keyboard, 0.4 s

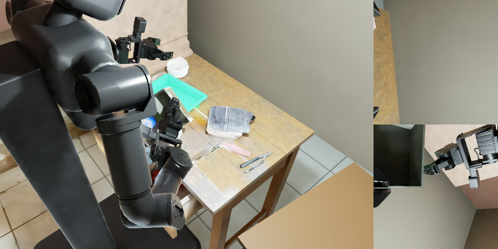R -48 745 846, 15 -38 91, 58 -71 -40, 2. L -77 692 1127, 84 25 49, 50 0 -87, 107. Camera 920, 0 72 70, 100 0 0

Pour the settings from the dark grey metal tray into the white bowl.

R> a3 s6 i2 l2 x2
